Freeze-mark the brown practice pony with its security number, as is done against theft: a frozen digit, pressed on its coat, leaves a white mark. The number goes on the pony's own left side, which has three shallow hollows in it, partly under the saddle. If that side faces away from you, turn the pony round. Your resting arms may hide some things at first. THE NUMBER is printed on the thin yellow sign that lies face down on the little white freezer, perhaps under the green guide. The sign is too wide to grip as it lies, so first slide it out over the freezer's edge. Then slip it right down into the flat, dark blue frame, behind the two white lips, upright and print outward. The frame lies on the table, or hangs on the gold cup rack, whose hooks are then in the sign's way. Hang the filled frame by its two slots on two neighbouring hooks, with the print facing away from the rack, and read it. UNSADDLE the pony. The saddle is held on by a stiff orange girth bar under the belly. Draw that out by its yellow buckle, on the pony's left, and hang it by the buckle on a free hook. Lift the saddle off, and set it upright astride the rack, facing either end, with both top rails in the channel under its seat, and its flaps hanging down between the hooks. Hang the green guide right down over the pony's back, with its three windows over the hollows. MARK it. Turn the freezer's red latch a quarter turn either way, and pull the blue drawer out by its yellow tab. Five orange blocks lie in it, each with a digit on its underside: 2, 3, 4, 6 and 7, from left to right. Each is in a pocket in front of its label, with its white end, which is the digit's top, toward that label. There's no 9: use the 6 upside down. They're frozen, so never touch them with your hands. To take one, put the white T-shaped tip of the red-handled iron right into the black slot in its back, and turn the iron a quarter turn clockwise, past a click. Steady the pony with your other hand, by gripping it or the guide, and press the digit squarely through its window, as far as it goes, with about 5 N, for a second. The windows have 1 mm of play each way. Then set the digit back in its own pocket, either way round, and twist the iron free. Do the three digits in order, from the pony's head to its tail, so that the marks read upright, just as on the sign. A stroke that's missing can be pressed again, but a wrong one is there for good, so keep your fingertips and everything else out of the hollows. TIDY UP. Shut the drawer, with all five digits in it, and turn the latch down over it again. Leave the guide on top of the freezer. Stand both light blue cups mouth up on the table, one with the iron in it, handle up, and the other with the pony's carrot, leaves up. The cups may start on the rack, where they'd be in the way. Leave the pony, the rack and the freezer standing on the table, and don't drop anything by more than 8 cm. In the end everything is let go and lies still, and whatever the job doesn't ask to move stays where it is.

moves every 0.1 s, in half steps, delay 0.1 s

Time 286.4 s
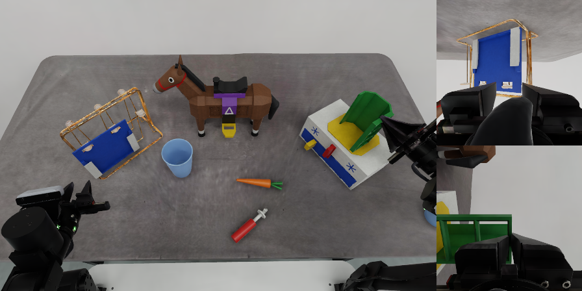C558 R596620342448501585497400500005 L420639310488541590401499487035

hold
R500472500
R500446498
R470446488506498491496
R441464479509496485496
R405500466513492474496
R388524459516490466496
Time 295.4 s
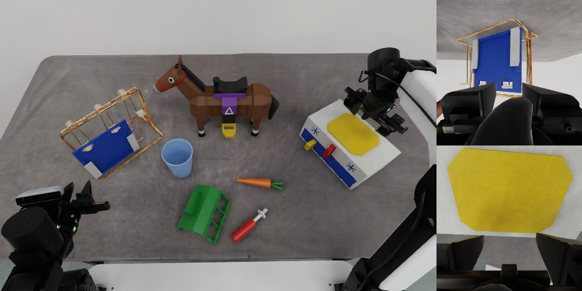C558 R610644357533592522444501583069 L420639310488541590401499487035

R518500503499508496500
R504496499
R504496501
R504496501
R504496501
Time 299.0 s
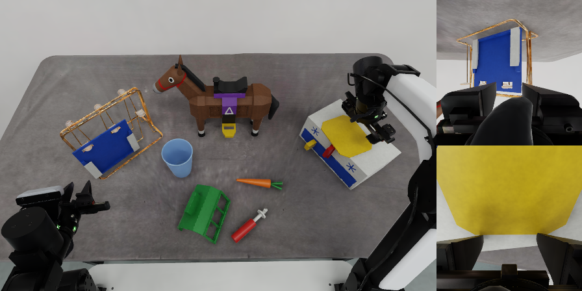C558 R606649351541590514465502593069 L420639310488541590401499487035

R479508482497512506500
R477506481499512506500
R483506485499508506500
R490506490497504506500
R493506493
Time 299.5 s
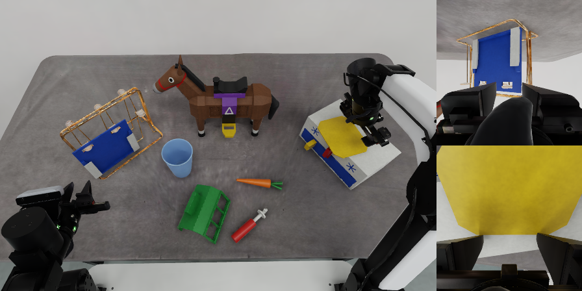C558 R604649349541590511471501596069 L420639310488541590401499487035

R493506495
R500500500500500500500
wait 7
R497470495505500497500
R492438490511502496500
R465432467537506487494
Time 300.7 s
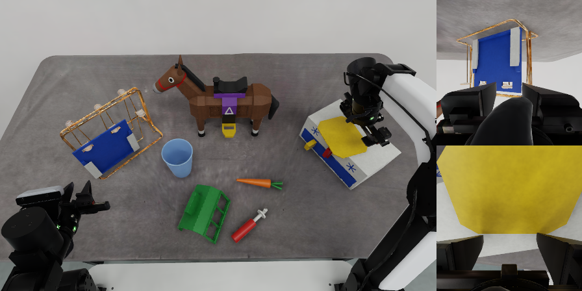C558 R603646349542590512470501596069 L420639310488541590401499487035

R444444449561508479494
R432470438575506479490
R438484442583506483493
R447500445585506493491
R454510451587504500494
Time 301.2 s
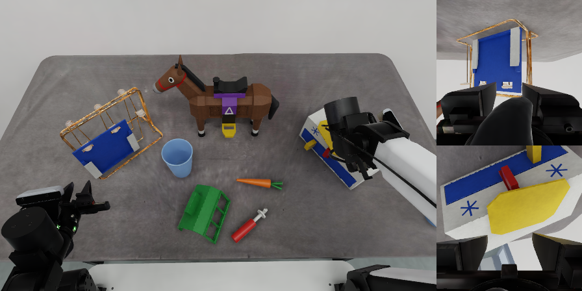C558 R587641332552566554468457584056 L420639310488541590401499487035

R466516463583506512491
R474514475580508519494
R481508490574512530491
R486502497568512537494
R490496508561510544492
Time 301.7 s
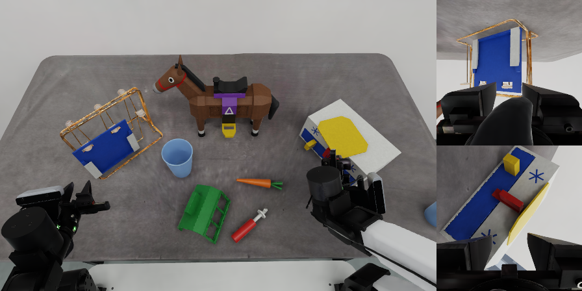C558 R581649325549535580481415549043 L420639310488541590401499487035

R493496515557510545494
R494494519545506541494
R497490518536504535500
R498490512522502522500
R497492506510500510500
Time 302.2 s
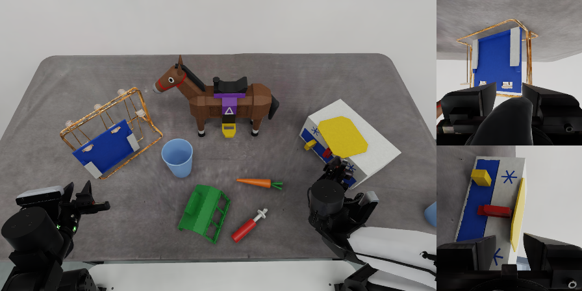C558 R580650328546523586507403522035 L420639310488541590401499487035

R500496502
hold
hold
hold
hold
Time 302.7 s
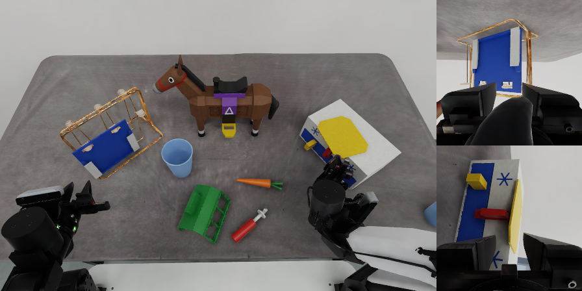C558 R580649328545522586508403521035 L420639310488541590401499487035

R506500513502502500500
R510502522
R509500526504502501500
R506496523
R505496519
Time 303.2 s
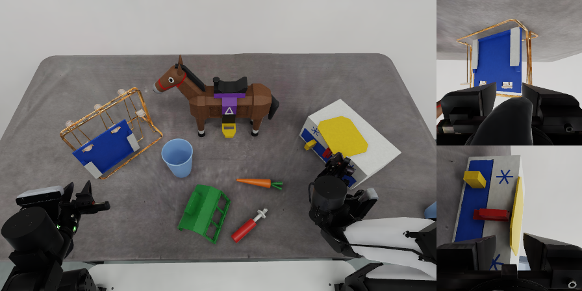C558 R582651332547522586509402520035 L420639310488541590401499487035

R505496517
R505498517
R505500517
R505500517
R502498513
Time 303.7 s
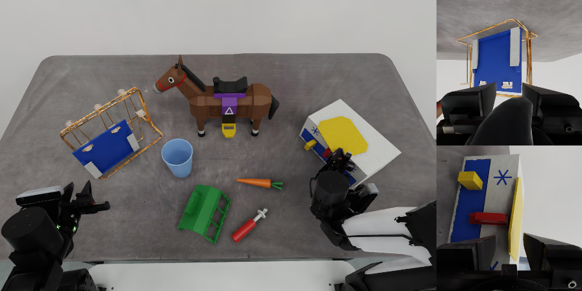C558 R584651335547522586509402520035 L420639310488541590401499487035

R499496508
R499496506
R499498504500500500465
R499498504500500500465
R500498502500500500479
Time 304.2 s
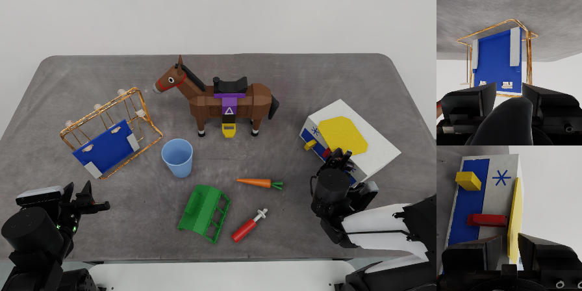C558 R584650336547520586510402518006 L420639310488541590401499487035

hold
R498510498
R498510498
R498508498
R498508498
R498508498
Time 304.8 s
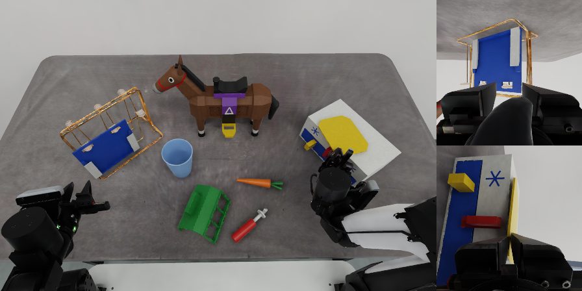C558 R584649336547520586510402517005 L420639310488541590401499487035

R498508498
R498508498
R500508498
R500508500
R498506500
R498506500
R500506500
R500506498
R500482498
R500458500
R500440502
R501424504506502501496
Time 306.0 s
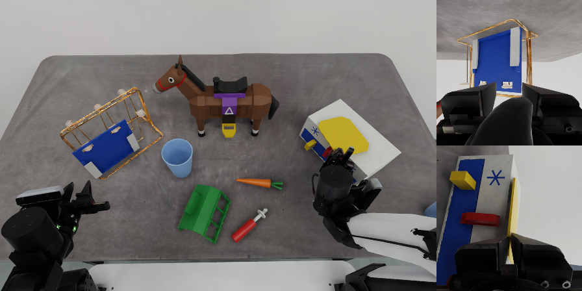C558 R584646335546524585508403523004 L420639310488541590401499487035

R494418509509500506497
R485416514512498510500
R447404533520488532500
R412398547525478551500
R386394554522470567498
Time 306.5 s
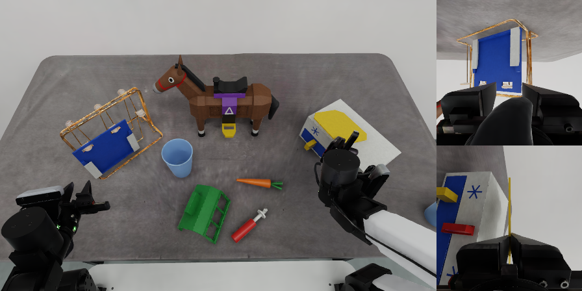C558 R574634340533530589518405525003 L420639310488541590401499487035

R383392551519470573498
R379388549516472578498
R379386549512474579498
R377380546508476579498
R378378544506476578498
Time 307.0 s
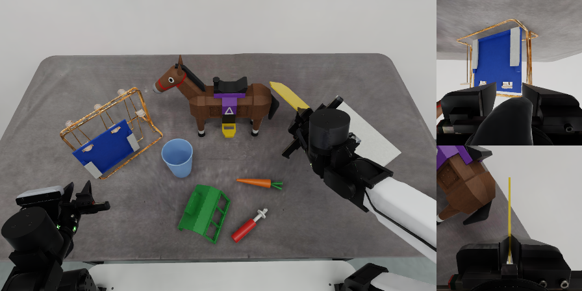C558 R543617350491539592558427537003 L420639310488541590401499487035

R380382543502476576498
R384384543500478575498
R404396537500482563498
R423406530502486553498
R459424523508494534498
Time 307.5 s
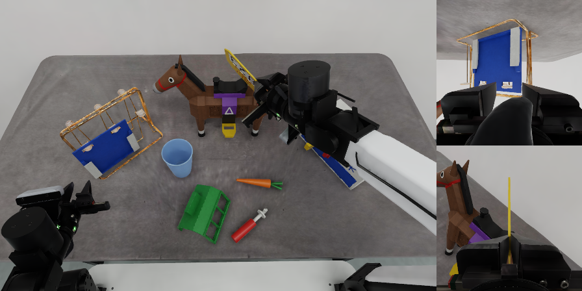C558 R517604356458539582575464556003 L420639310488541590401499487035

R485436515514502521498
R500442512518506514498
R501440514518506512498
R503440515520506512498
R503442515520506512498
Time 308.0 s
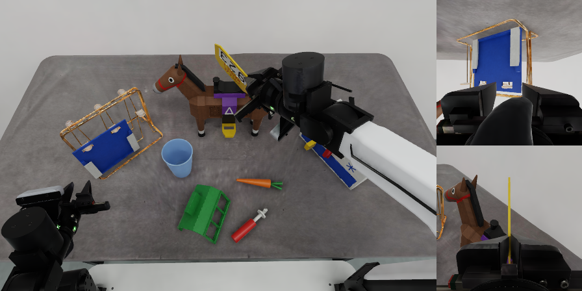C558 R515603356454539580575468558003 L420639310488541590401499487035

R504450513517504509498
R502466509511502506498
R501480504507502503498
R500490502
hold
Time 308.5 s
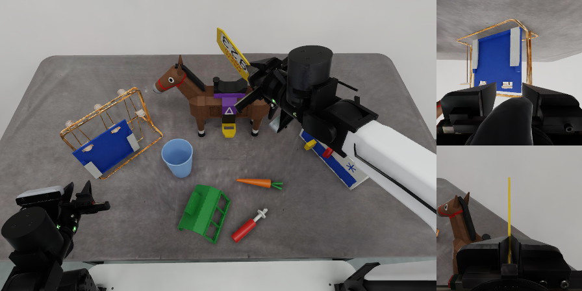C558 R515597358455530584578467553003 L420639310488541590401499487035

hold
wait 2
R483500472501484486498 L521484506508518512500
R466500443502466470498 L544470514516536525500
R449506423504452456498 L564460518524552535500
R445514423507448450498 L568458517527558542500
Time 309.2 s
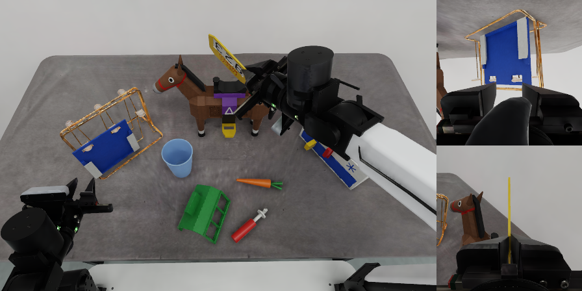C558 R510596350447535577563456564003 L426635312499533594401488504035

R440526432510446447498 L571458511528560544500
R438530440512446445498 L574460508530560544500
R435536447516446448498 L575464502530558544500
R432542451518446448498 L573466499530558544500
R429550456521446451498 L568470496530556544500
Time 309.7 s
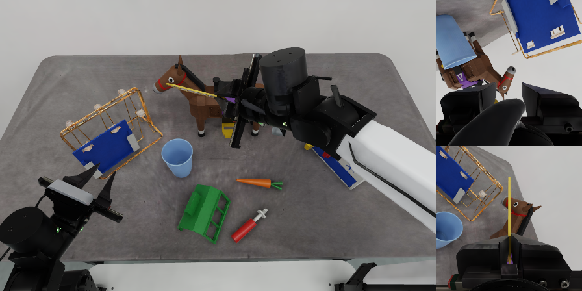C558 R497601338436550558518436575003 L440628313531520593418456536035

R426552460521444451498 L564470496533554543500
R425558464523444455498 L551474497528544534500
R425560464522446457498 L541480499523536527500
R437556466519454465498 L522488500514522515500
R448548472516460470498 L511494498507510507500
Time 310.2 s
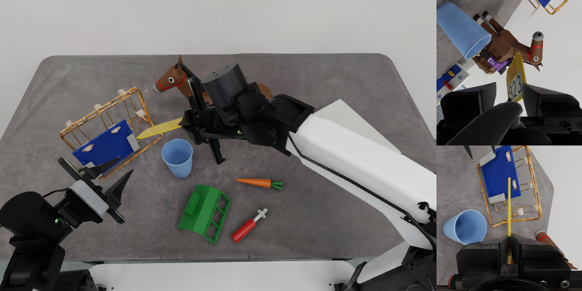C558 R480614330435565539465428560003 L452623313556514581448430549035

R474526485509476483498 L504498499
R491512494505490493498
hold
hold
hold
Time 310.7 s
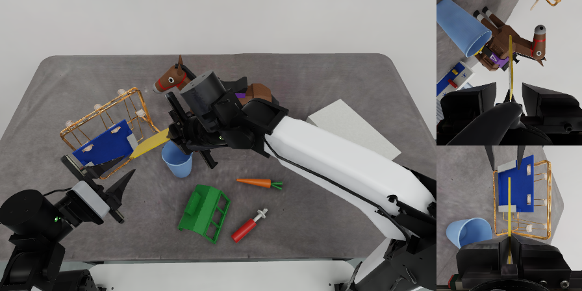C558 R475618327436569534451429551003 L453622313559514580451428549035

hold
hold
hold
hold
L508500512498502500500
L514500521
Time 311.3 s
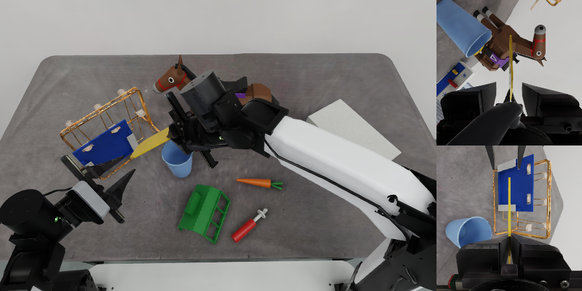C558 R475618327436569534451429550003 L453622313559514580451428549035

L514498523
L507494516
L506494513500500500500
L508496514
L510498514
